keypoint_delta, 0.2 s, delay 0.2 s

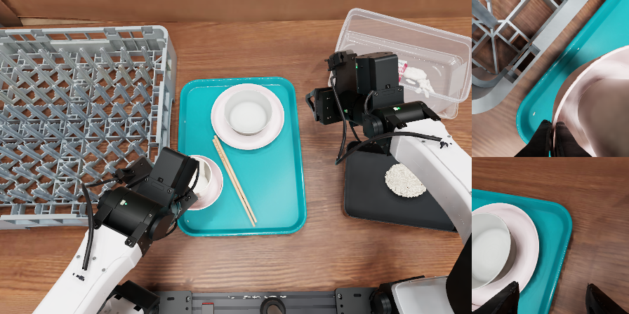R 164 645 364, -36 73 58, 93 21 31, 42. L -144 667 144, -6 95 31, 73 -17 66, 4. Camera 788, -2 94 33, 100 2 0

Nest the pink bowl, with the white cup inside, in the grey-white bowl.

R512490489490496495496498504 L502495504502499500509499506
